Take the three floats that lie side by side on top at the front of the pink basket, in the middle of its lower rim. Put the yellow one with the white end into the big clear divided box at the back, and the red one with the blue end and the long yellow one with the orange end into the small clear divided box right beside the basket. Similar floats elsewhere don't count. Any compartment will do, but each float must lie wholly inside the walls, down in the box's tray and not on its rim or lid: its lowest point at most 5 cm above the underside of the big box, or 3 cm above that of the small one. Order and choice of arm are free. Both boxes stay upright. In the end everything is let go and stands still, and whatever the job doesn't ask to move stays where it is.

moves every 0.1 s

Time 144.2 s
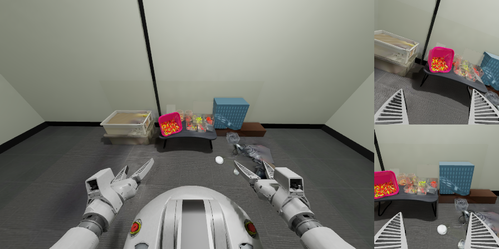C537 R574608323505536593600499495119e556561165 L452610327505537593594467508119e461560163 E500536

B504498500 E498500
B509496500
B513494500
B517492500
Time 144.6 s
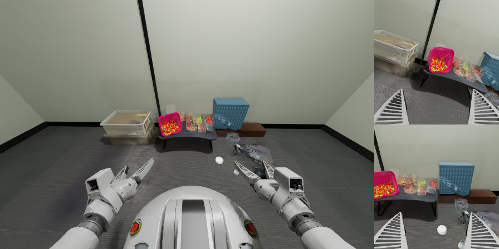C537 R574608324505536593600499495119e556561165 L452610327505537593594467508119e461560164 E500536

B519491500
B520490500
B520490500
B520490500
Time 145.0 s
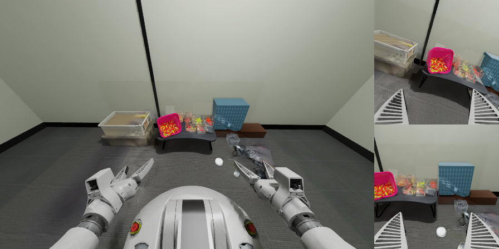C536 R565605325505536593600499495119e547557166 L443607328504537593594467509119e452557164 E500536

B520490500
B520490500
B520490500
B520489500
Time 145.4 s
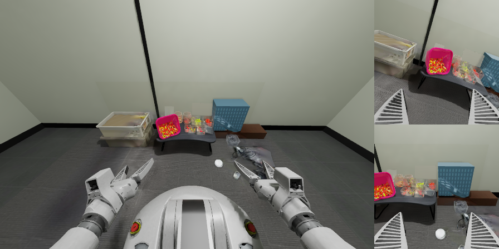C536 R569609324506536593600499494119e550561166 L447610328505537593594467508119e455560165 E500536

B520489500
B520489500
B520490500
B520490500
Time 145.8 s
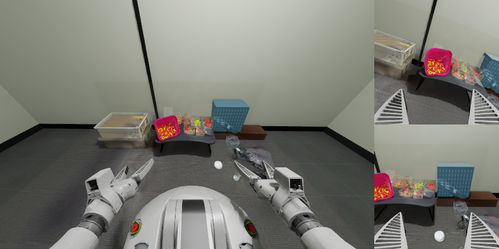C536 R571606321506536593600499494119e552559163 L449608325505537593594467508119e457558161 E500536

B520490500
B520490500
B520490500
B520490500
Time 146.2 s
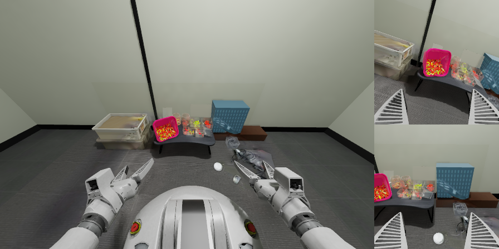C536 R572607324505536593600499495119e553559165 L450609327505537593594467508119e458558164 E500536

B520490500
B520490500
B520490500
B520490500
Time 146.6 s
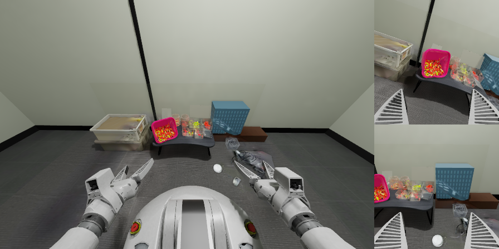C536 R568611321506536593600499494119e548564163 L446613326506537593594467507119e453563162 E500536

B520490500
B520489500
B520489500
B520489500
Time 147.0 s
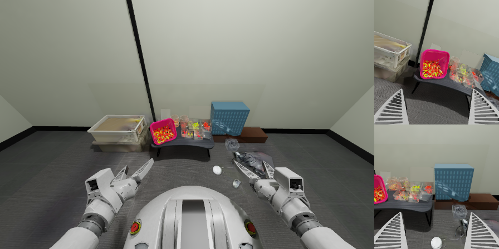C536 R571607325506536593600499494119e551559166 L449609329506537593594467507119e456558165 E500536

B520490500
B520490500
B520490500
B520490500
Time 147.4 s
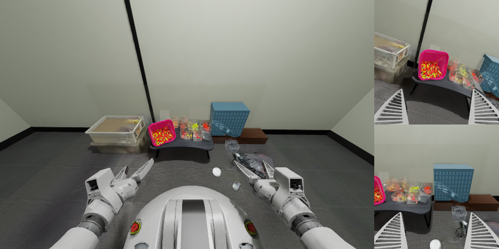C537 R566608320506536593600499493119e545561162 L444610325506537593594467507119e450560162 E500536

B520490500
B520490500
B519490500
B519490500
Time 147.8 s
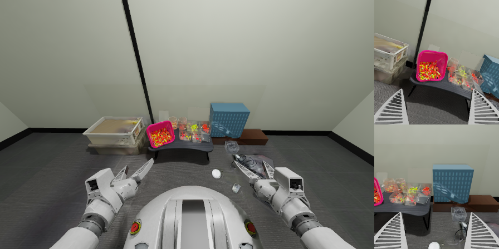C536 R571610323505536593600499495119e553563165 L449612327505537593594467508119e458562163 E500536

B519490500
B520490500
B520489500
B520489500
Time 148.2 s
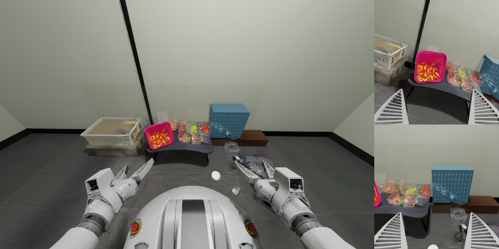C536 R568608327505536593600499495119e549560169 L446610331505537593594467508119e454559167 E500536

B520489500
B520490500
B520490500
B520490500
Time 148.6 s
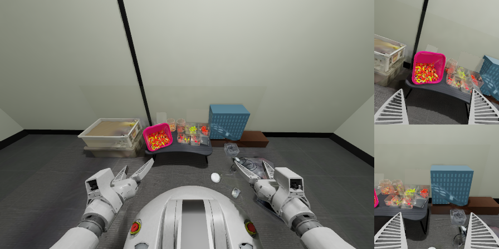C536 R571607326506536593600499494119e551560167 L449609330506537593594467508119e456559166 E500536

B520490500
B520490500
B520490500
B520490500
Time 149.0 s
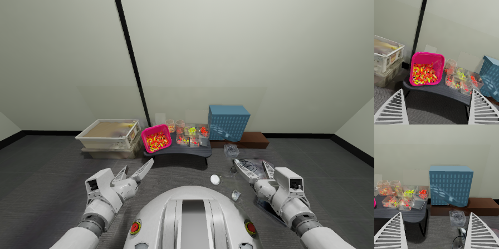C537 R571610325505536593600499495119e552563167 L449612329505537593594467508119e457562165 E500536

B520490500
B520490500
B520490500
B520489500
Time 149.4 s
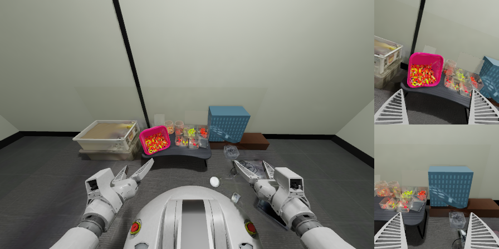C536 R568608323506536593600499494119e548560165 L446610328506537593594467508119e453559164 E500536

B520489500
B520489500
B520490500
B520490500
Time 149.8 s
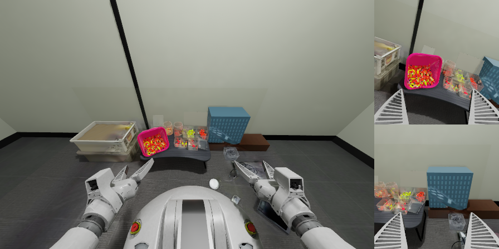C537 R571609323504536593600499496119e554561164 L449611325504537593594467509119e459560162 E500536

B520490500
B520490500
B520490500
B520490500
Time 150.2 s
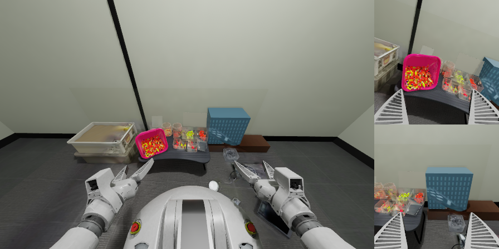C536 R570607326506536593600499494119e550559167 L448608330506537593594467507119e455558167 E500536

B520490500
B520490500
B520490500
B520490500
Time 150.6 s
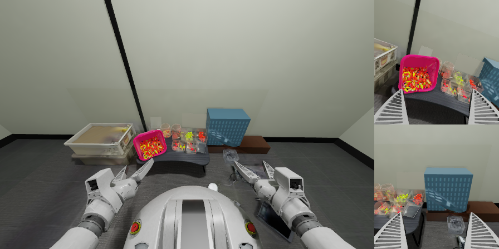C536 R568609324505536593600499495119e549562165 L445611327505537593594467508119e454561164 E500536

B520490500
B520489500
B520489500
B519489500
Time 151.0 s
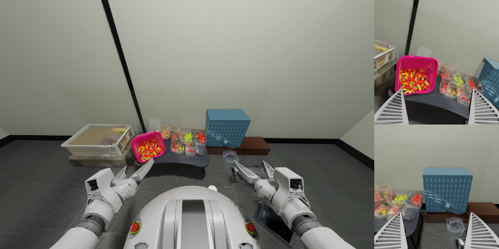C537 R573610324504536593600499496119e557562165 L451611325504537593594467509119e462561162 E500536

B519490500
B519490500
B520490500
B520490500
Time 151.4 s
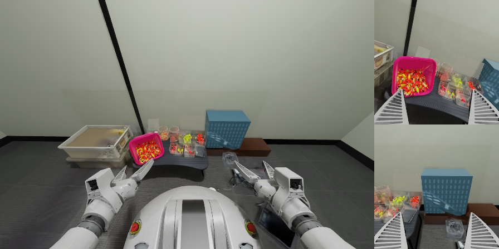C536 R570608323505536593600499495119e550560165 L448609327505537593594467508119e455559164 E500536

B520490500
B520490500
B520490500
B520490500
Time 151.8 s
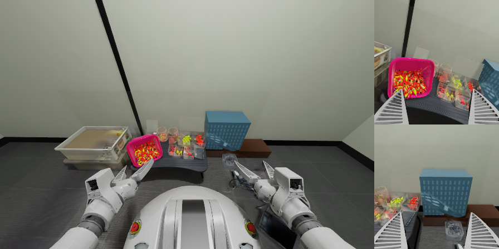C537 R571609324506536593600499494119e551562166 L449611328506537593594467507119e456561165 E500536

B520490500
B520490500
B520490500
B520489500
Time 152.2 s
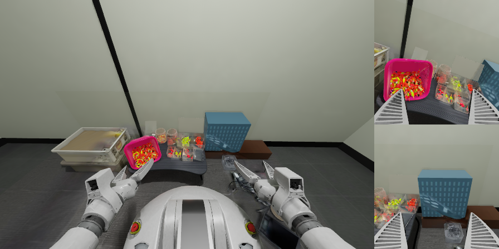C536 R568611325505536593600499495119e549563166 L446612328505537593594467508119e454562165 E500536

B520489500
B520489500
B520490500
B520490500
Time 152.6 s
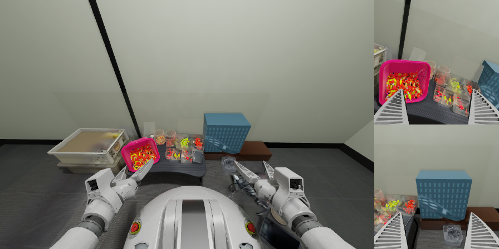C537 R573611326505536593600499495119e554563167 L451613329505537593594467508119e459563166 E500536

B520490500
B520490500
B520490500
B520490500
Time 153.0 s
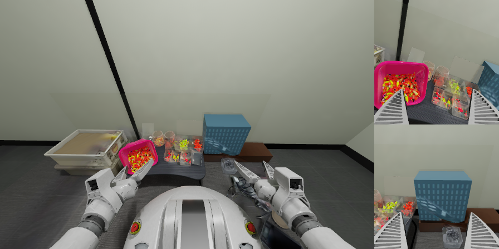C537 R567611326505536593600499495119e549563168 L445612329505537593594467509119e454562166 E500536

B520490500
B520490500
B515492500
B510494500
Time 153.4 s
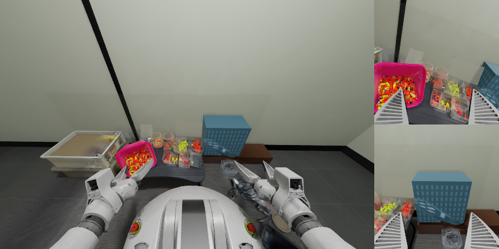C537 R569609323505536593600499495119e550561165 L447610327505537593594467508119e455560163 E500536

B506496500
hold
hold
hold
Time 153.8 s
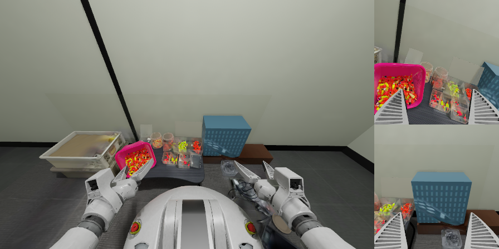C536 R567607323505536593600499495119e549559165 L445609326505537593594467509119e453559163 E500536

L502515505497501502482
L504529510494502505482
L504531512494502506494e469530515
L504530514494502505484e465530517
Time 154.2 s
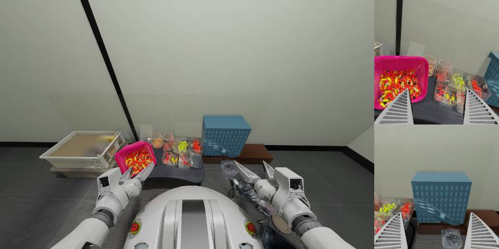C536 R567607323505536593600499495119e549559165 L445618329503543590596472510099e448566166 E500536

L508532514493504505484
L507528513494503505494
L503529513494502506484
L502533514494502506483
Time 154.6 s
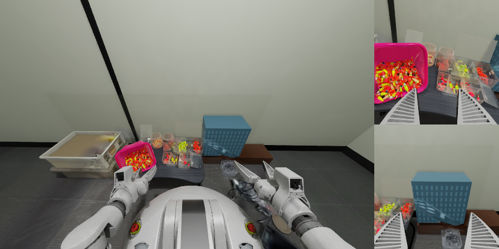C536 R567607323505536593600499495119e549559165 L448633334504553585598480508068e440579176 E500536

L502529514494502506493
L502529513494502506484
L502530514494503506484
L502528513494502506494
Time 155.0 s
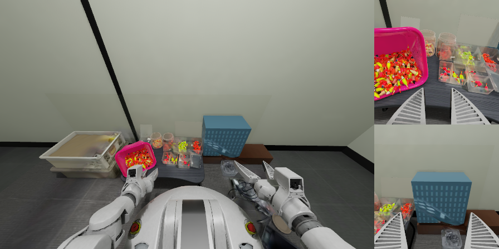C536 R567607323505536593600499495119e549559165 L450646338502561579599488506047e437589185 E500536

L500516509497501504500
L499513507498501503483
L498515506497501504483
L499514506497501503493
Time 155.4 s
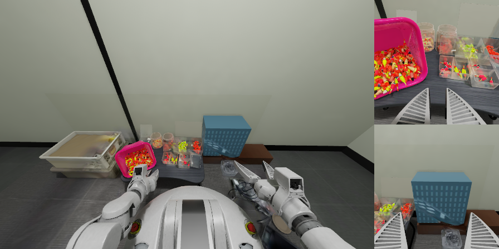C536 R567607323505536593600499495119e549559165 L451652341501564577600492505028e436593191 E500536

L499511506498500503500
L498510505498500503500
L498508503
L497507503498500502500
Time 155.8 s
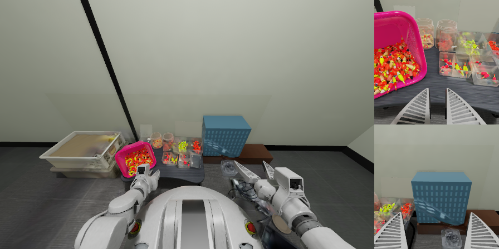C536 R567607323505536593600499495119e549559165 L451655342500566575600495505028e436595195 E500536

L498506503
L498505503
L497506502499500502500
L497505503
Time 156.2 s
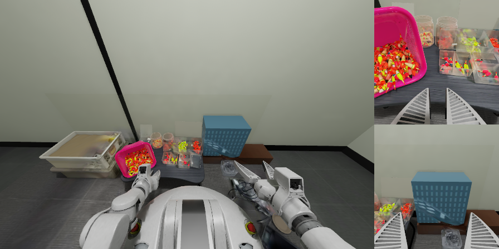C536 R567607323505536593600499495119e549559165 L452658343500567574600496504028e436596196 E500536

L498503502
L497502501
L497501501
L497500501
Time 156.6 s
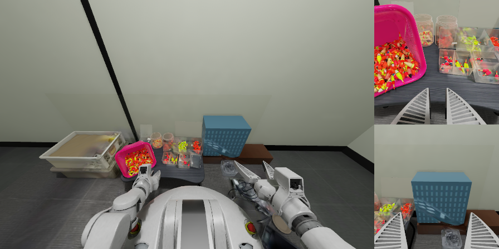C536 R567607323505536593600499495119e549559165 L452658343500567574600496504028e436597197 E500536

L497500501
L497500501
L498500501
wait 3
L485505501
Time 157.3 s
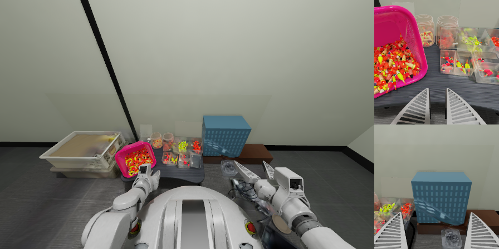C536 R567607323505536593600499495119e549559165 L451658343499567574600497505028e436597197 E500536

L471510503
L478510503
L479510503501501499492
L473511503501501499492
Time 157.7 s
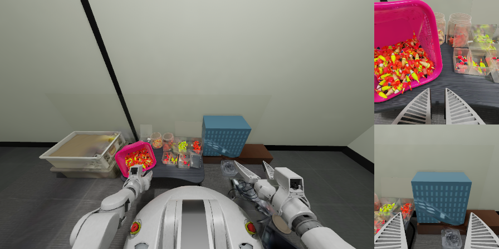C536 R567607323505536593600499495119e549559165 L437662345498566575600498505022e431595197 E500536

L477510502
L478510502500500500496
L476510503
L478509503
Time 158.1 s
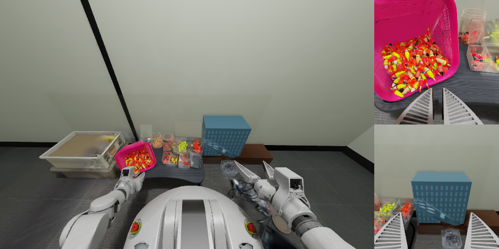C536 R567607323505536593600499495119e549559165 L426667345497566575600499505016e426594197 E500536

L489505502
L492504502501501499495
L491504502501501498495
L490505501
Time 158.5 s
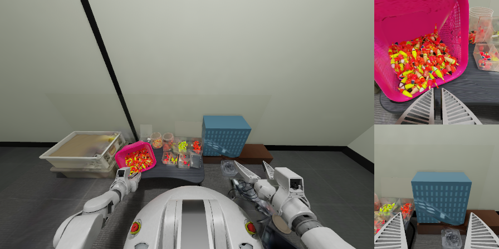C536 R567607323505536593600499495119e549559165 L420669346497566575600498505011e424594198 E500536

L493504502
L495503501
L496502501
L498501501
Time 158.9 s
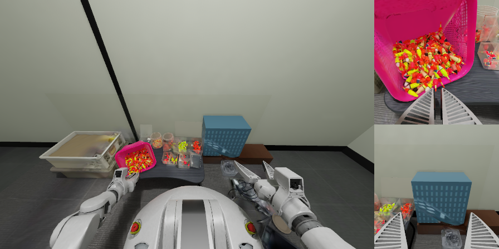C536 R567607323505536593600499495119e549559165 L417670346498566575600498505011e423593198 E500536

L499501501
L498501501
L498502501501500499500
L499501502
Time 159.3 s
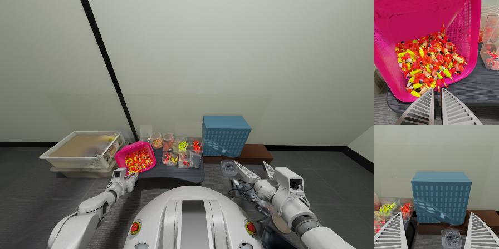C536 R567607323505536593600499495119e549559165 L415670346497565576600498505011e422593198 E500536

hold
hold
L502500500
L502500500
hold
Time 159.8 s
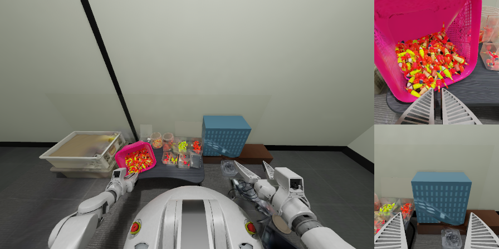C536 R567607323505536593600499495119e549559165 L415670347498565576600498505011e422593199 E500536

hold
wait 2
L501505504
L501509507500499500500
L502508509
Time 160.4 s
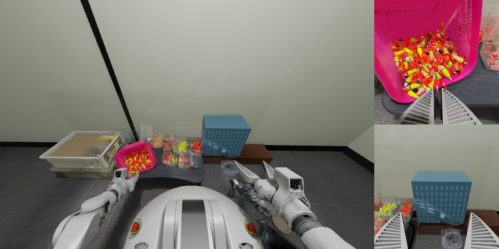C536 R567607323505536593600499495119e549559165 L416672348498565576600497505011e422594200 E500536

L499505506
L498504505
L498505505
L498504505500499501500
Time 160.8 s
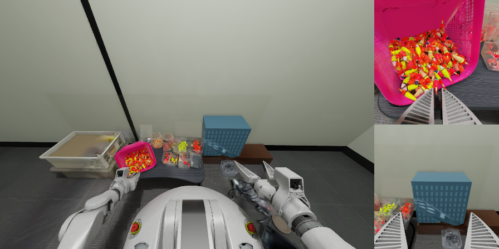C536 R567607323505536593600499495119e549559165 L417674350498565576600496505011e422596202 E500536

L498503504
L499504504
L498504504
L498504504500499501500
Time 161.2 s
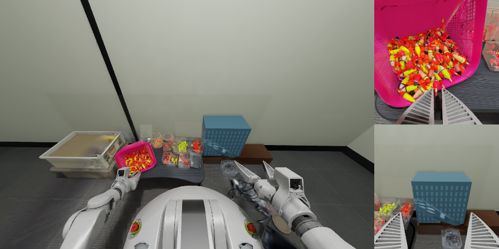C536 R567607323505536593600499495119e549559165 L417676351498565576600496506011e423596203 E500536

L498502503
L499501501
hold
hold
L498501500
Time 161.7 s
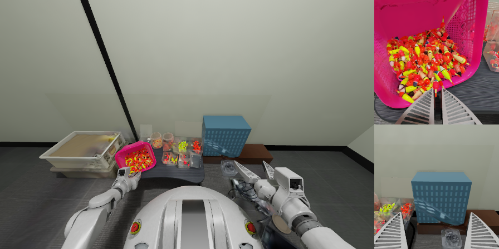C536 R567607323505536593600499495119e549559165 L417676352497565576600496506011e423597204 E500536

L498501500
hold
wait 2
L498500501
L497499501
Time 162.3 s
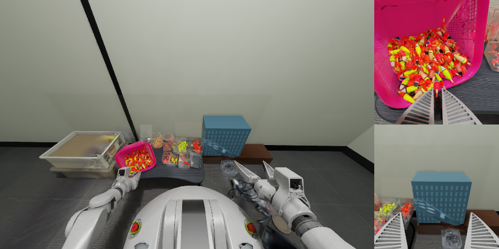C536 R567607323505536593600499495119e549559165 L416676352497565576600497507011e423597204 E500536

L498499500500500500495
L499500500500500499495
L500500500500500499495
hold
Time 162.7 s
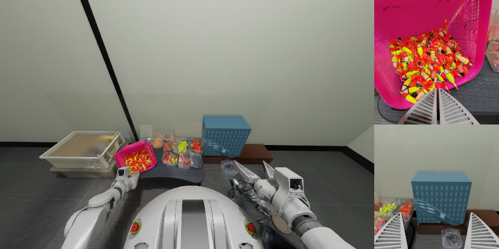C536 R567607323505536593600499495119e549559165 L415676352496565576600497507001e423597204 E500536

hold
hold
hold
L501495498500500500508
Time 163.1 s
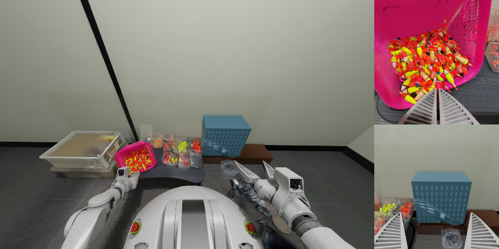C536 R567607323505536593600499495119e549559165 L416675352497565576600497507000e423597204 E500536

L501490497
L503487492
L505485488
L516485490499500500500
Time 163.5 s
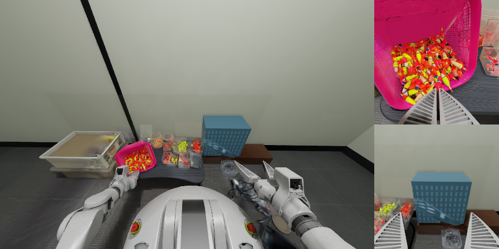C536 R567607323505536593600499495119e549559165 L418669350497564576600497506000e424596201 E500536

L526485493498501500500
L522489495
L521495502499502501500
L527500508498503501500
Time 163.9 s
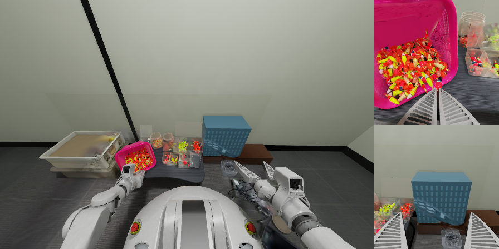C536 R567607323505536593600499495119e549559165 L428666349499566575600496504000e426596200 E500536

L530499512498503501500
L517498509
L517498510499501501500
L525499511498502501500
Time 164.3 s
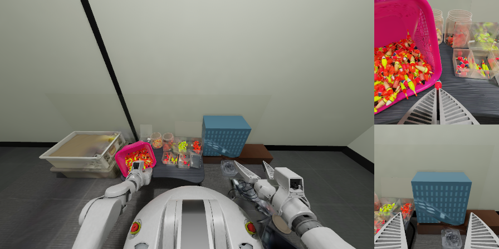C536 R567607323505536593600499495119e549559165 L441666353503568573600496500000e427600207 E500536

L530497514499503501500
L516497510
L516499510499501501500
L525501513498502501500
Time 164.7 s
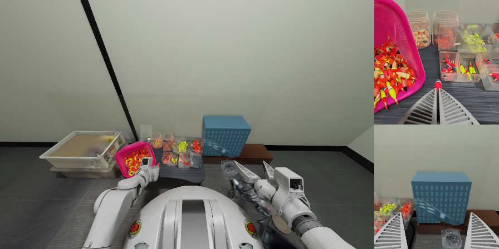C536 R567607323505536593600499495119e549559165 L451665357505569572600496496000e430603214 E500536

L530499517498503501500
L515499511
L514499514500501501500
L521501518499502501500
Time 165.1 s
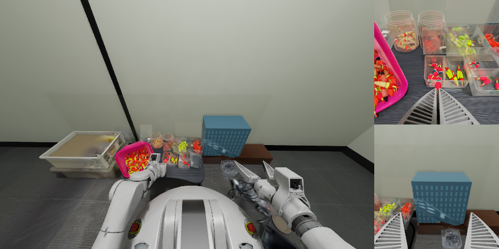C536 R567607323505536593600499495119e549559165 L461666363508571570600496493000e432605222 E500536

L524500521
L514499515499501501500
L509500514
L508501516
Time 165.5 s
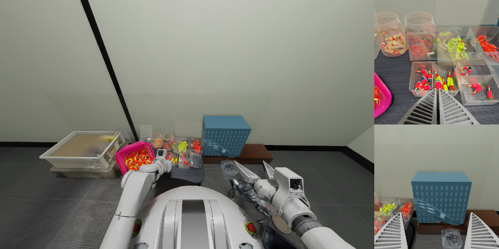C536 R567607323505536593600499495119e549559165 L469666369509571569599496491000e435607231 E500536

L507501516
L505500513
L503500511500500502500
L502501508
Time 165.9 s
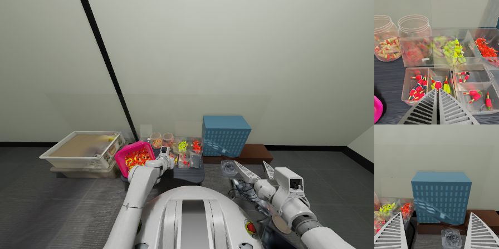C536 R567607323505536593600499495119e549559165 L472666374509572569599496490000e437608236 E500536

L501501507
L500501506
L500500505500500501500
L500500505
